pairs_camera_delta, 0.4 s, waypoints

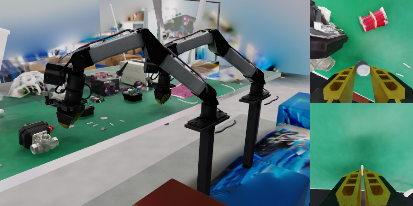R 31 -5 1256, -11 95 30, 74 -12 66, 3. L -308 74 935, -27 90 34, 21 -29 93, 31. Camera 407, 0 -95 -30

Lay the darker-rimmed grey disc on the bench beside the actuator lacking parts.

R: position x=-1 y=+15 z=+9 rotation rx=+1.0 ry=+0.9 rz=-1.3 grip=-3 | L: position x=+0 y=+0 z=+0 rotation rx=+0.0 ry=+0.0 rz=+0.1 grip=-5
